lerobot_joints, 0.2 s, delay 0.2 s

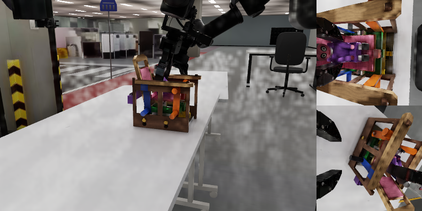R joints -41 -58 67 -73 -8 -30 44, 438 -219 109, 14 69 -71, 90 21 38, 63. L joints -77 15 -102 -93 -35 -3 -75, 426 -47 151, 27 2 -96, 0 100 2, 46. Camera 174 842 318, 27 -92 -27, -96 -28 0
{"right_j1.pos": -41.0, "right_j2.pos": -57.8, "right_j3.pos": 67.3, "right_j4.pos": -72.7, "right_j5.pos": -7.9, "right_j6.pos": -29.6, "right_j7.pos": 44.1, "right_grip.pos": 66, "left_j1.pos": -77.4, "left_j2.pos": 14.9, "left_j3.pos": -102.4, "left_j4.pos": -93.3, "left_j5.pos": -35.0, "left_j6.pos": -3.0, "left_j7.pos": -74.5, "left_grip.pos": 47}

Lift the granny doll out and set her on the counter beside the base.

{"right_j1.pos": -41.0, "right_j2.pos": -57.8, "right_j3.pos": 67.3, "right_j4.pos": -72.7, "right_j5.pos": -7.9, "right_j6.pos": -29.6, "right_j7.pos": 44.1, "right_grip.pos": 66, "left_j1.pos": -78.2, "left_j2.pos": 17.0, "left_j3.pos": -98.5, "left_j4.pos": -98.9, "left_j5.pos": -34.3, "left_j6.pos": -2.2, "left_j7.pos": -79.6, "left_grip.pos": 0}
